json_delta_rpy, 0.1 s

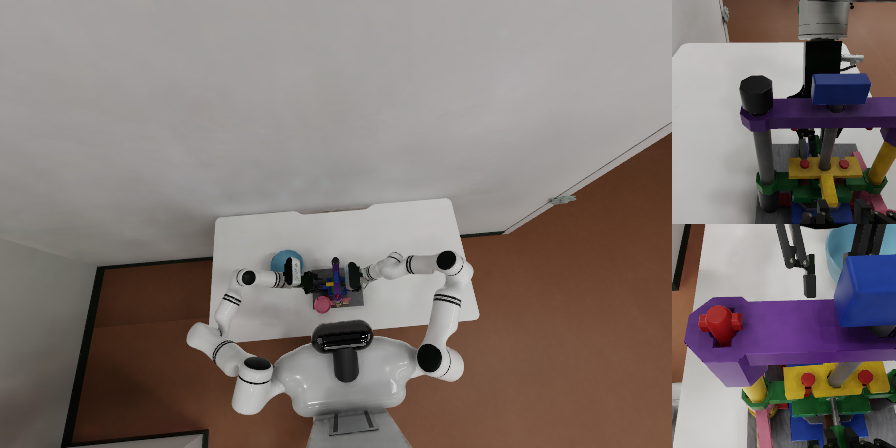R 291 -49 119, 0 43 -90, 100 -1 -1, 10. L 293 73 174, -1 -72 -69, -100 1 1, 25. Camera 74 11 1396, 36 -2 -93, -10 -100 -1

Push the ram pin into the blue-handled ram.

{"right": {"position": {"x": 0.4, "y": 4.1, "z": -0.1}, "grip": 0.00}, "left": {"grip": 0.45}}
